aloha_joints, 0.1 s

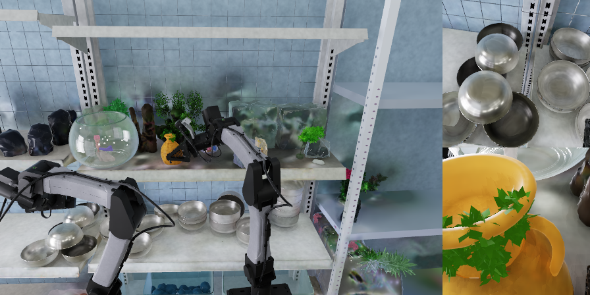R joints 20 92 109 -59 -59 -33, 295 37 395, 7 93 -35, 99 -10 -8, 93. L joints 74 66 77 -77 54 59, 188 395 297, 84 0 -55, 2 -100 3, 94. Camera -720 5 833, 91 -13 -38, -14 -99 1
[1.293, 1.151, 1.337, -1.344, 0.940, 1.035, 1.00, 0.354, 1.610, 1.899, -1.029, -1.023, -0.583, 0.99]

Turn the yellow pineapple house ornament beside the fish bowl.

[1.293, 1.151, 1.337, -1.344, 0.940, 1.035, 1.00, 0.363, 1.584, 1.835, -0.949, -1.044, -0.614, 0.94]
